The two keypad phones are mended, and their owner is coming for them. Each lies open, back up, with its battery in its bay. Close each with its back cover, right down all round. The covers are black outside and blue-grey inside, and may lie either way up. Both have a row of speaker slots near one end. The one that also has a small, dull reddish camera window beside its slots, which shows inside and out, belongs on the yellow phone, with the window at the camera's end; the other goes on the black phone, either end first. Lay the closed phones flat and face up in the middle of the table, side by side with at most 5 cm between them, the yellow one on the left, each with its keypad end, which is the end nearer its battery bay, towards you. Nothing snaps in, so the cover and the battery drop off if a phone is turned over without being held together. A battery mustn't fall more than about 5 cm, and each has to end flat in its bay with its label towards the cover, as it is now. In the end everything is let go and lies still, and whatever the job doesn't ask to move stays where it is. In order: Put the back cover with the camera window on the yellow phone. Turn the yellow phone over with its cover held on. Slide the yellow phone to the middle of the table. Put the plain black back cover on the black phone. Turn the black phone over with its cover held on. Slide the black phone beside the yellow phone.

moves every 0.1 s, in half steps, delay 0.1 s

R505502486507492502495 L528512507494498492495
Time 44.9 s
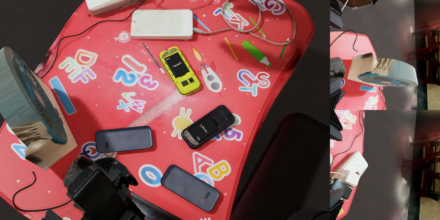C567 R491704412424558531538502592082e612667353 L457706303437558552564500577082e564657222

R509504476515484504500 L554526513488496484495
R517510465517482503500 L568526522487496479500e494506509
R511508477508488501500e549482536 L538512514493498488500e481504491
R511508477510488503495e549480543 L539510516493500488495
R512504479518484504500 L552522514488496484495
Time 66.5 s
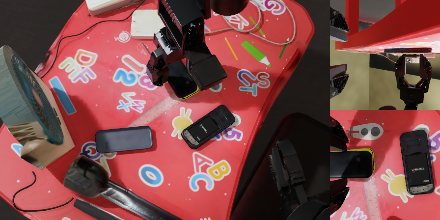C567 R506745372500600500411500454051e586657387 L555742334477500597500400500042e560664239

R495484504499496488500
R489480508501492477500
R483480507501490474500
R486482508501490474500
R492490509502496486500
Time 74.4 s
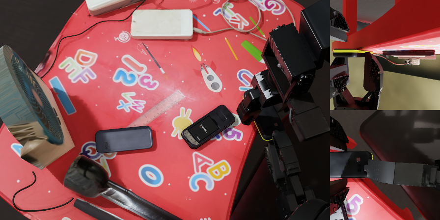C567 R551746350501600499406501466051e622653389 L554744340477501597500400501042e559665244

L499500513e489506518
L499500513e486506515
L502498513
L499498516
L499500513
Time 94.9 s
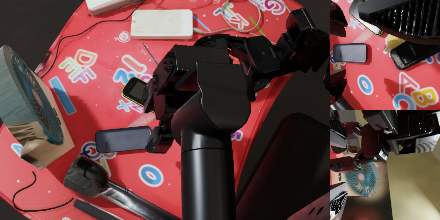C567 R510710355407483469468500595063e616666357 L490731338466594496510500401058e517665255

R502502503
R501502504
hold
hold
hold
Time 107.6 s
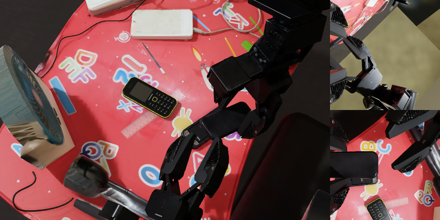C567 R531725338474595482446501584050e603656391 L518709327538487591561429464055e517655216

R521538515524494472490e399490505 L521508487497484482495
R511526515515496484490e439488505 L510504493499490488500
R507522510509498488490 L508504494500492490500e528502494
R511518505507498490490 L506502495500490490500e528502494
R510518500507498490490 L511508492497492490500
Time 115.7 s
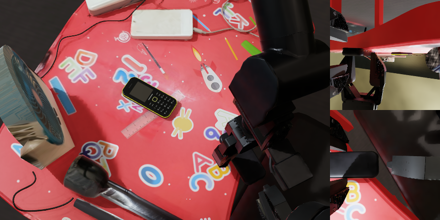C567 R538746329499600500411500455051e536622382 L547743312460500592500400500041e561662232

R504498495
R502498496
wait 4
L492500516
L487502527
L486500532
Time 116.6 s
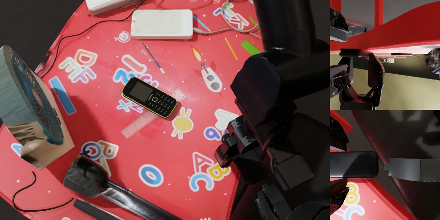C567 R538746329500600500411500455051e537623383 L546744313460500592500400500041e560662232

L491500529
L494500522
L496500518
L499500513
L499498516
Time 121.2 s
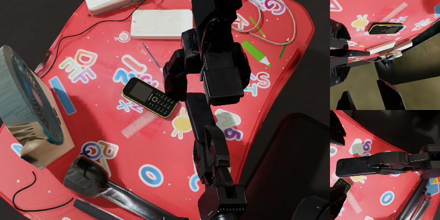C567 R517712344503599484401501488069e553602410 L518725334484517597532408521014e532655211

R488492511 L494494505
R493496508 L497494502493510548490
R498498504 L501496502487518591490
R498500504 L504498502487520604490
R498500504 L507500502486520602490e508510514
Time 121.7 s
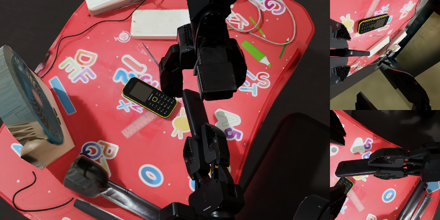C567 R516711345503599483401502490069e554602410 L516725335485518597570432523014e530656212

R498500504 L504498502486518602490e503506510
L497498500487518604490
L500498500487520604490
L496494501485520605490
L497496500484518603490
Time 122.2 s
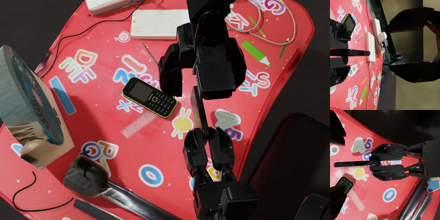C567 R516711345503599484400502490069e554602410 L517725335486518597597521510014e529657214

L498490501487520604490
L501492502487520604490
L503492500487520604490e509492486
L508492501487520601490
L506492501487518601490
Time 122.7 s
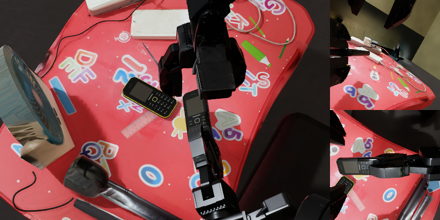C567 R516711345503599484400502490069e554602410 L516726335486518597537592488014e527654210

L507492502493512558490
L511494505499504513490
L507496502
L506496501
L506498501
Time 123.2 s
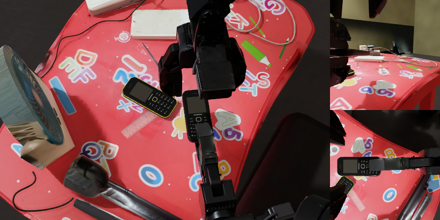C567 R516711345503599484400502490069e554602410 L516725335485518597503598483014e528654210

L504498499
L503498500
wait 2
R499528496
R498552491
R506552491499502498500
R506542491499502498494
R501538492500500500494
R503534490500498500495
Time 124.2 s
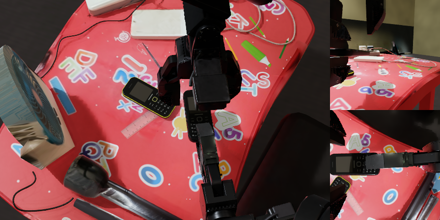C567 R515720344503599483400501492068e553608408 L517725335486517597503598483014e528654210

R504528495
R502522496
R501518494
R501512494
R504512495
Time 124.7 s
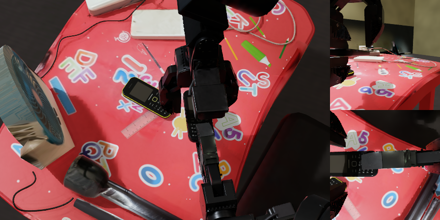C567 R515725343503599483400501492064e552611406 L517725335486517597503598483014e528654210

R504514495
R502516493
R502512493
R502508496499500498475
R503504498499500498475
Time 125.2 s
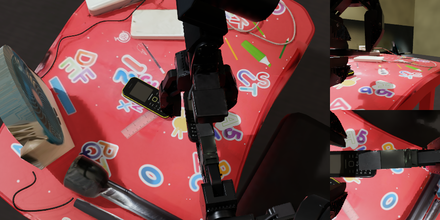C567 R515728343503599483400502492062e551613406 L517725335486517597503598483014e528654210

R502502499500500500479
R500502497500500500489
R500502497500500500489
R500502497500500500490
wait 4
L501498502500500500519
L501498502500500500519
L501498502500500500517
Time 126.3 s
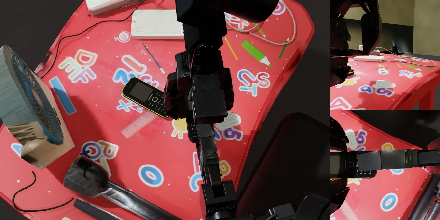C567 R515729342504598483400502492050e551613405 L517724335486517597503598483019e528654210

L499504498498500501508
L498506497
L498506497
L498504497
hold
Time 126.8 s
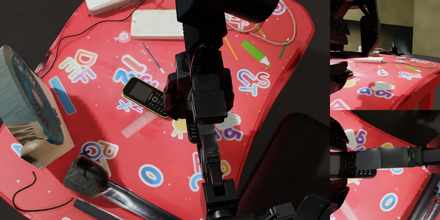C567 R515729342504598483400502492050e551613405 L517724335486517598503599483032e528654209

L504496472
L507492445
R493504520502484503490 L509490431
R486510538505470504490 L508488432
R485518553508466501490 L506492461
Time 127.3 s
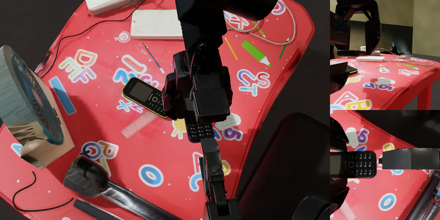C567 R514729344503599483401501484050e551612405 L518723325486517597502598483032e528649204

R485518553508466501490 L502498486
R485518553507468502490 L498496501
R485516553507468502490
R486516555508466501490
R483516555508466504490
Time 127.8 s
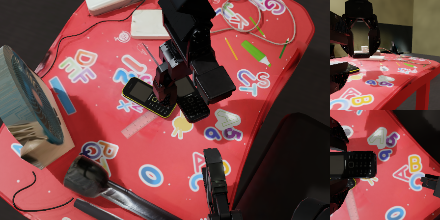C567 R510733355505599490411500454050e548607405 L519722322486518597502598482032e527647201

R483518555508466504490e500500500
R485518553505466504490e500504500
R487518549505468504490
R485518553505468504490
R482516550505466504490
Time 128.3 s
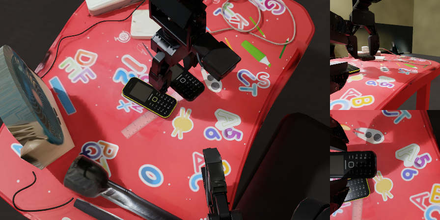C567 R505736367503600496430499428050e547606404 L519722322486518597502598483032e527647201

R483516552506470505490
R490510534504482502490e504510502
R499518518503492500490e508522501
R498526507500496500490
R504526505
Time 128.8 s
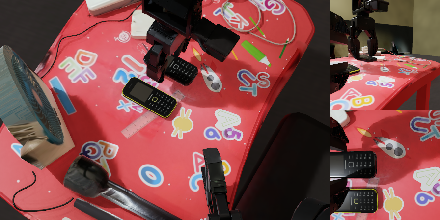C567 R502740376500600500445500416050e546607403 L519722322486518597502598483032e527647201

R500520507500496500490
R503520508
R504518505500498500490e507522500
R502514503e510520503
R503514500
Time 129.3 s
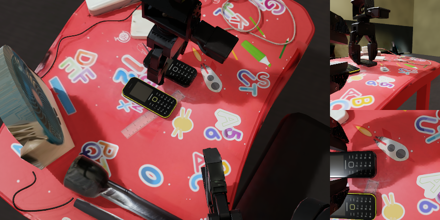C567 R502745377500600500448500415050e546611401 L519722322486518597502598483032e527647201

R501514502
R503510500
R502506499500498500514
R503504500500498500510
R504502499500500500507
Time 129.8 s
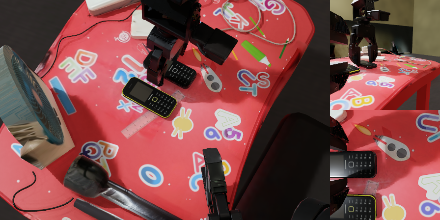C567 R501746377500600500447500415054e546613401 L519722322486518597502598483032e527647201

R506502501
R506502501
R502502503
hold
hold
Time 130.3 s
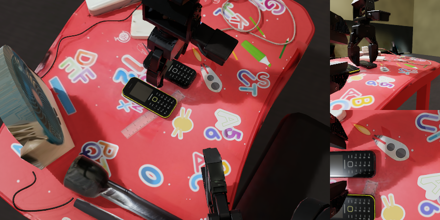C567 R502746377500600500448500415058e547612402 L519722322486518597502598483032e527647201

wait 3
R513466511
R524430519
R536420536500500500507
R548430539500498500507
R560436548500498500510
R560436545500498500507
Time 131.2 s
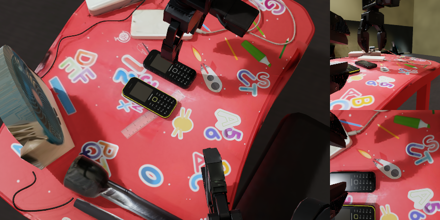C567 R511732385500600500447500415064e556601412 L519722322486518597502598483032e527647201

R533460525500500500505e550474531
R510486503e520496510
R496496491
R498498494
R498498497
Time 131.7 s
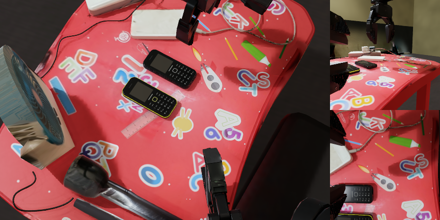C567 R517726390500600500447500415069e564596417 L519722322486518597502598483032e527647201

R498498497
R498498497
hold
hold
hold
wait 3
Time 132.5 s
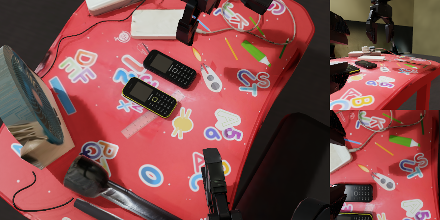C567 R517725390500600500447500415069e564596417 L519722322486518597502598483032e527647201

hold
hold
hold
hold
hold
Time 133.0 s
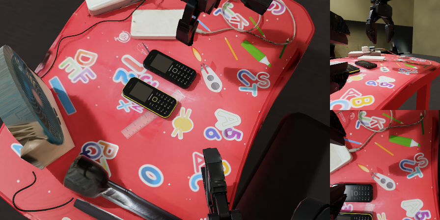C567 R517725390500600500447500415069e564596417 L519722322486518597502598483032e527647201

hold
hold
hold
hold
hold
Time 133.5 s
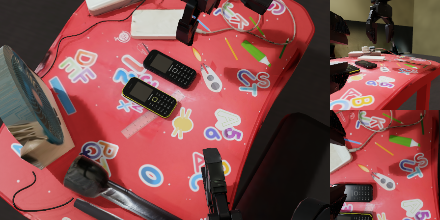C567 R517725390500600500447500415069e564596417 L519722322486518597502598483032e527647201

done
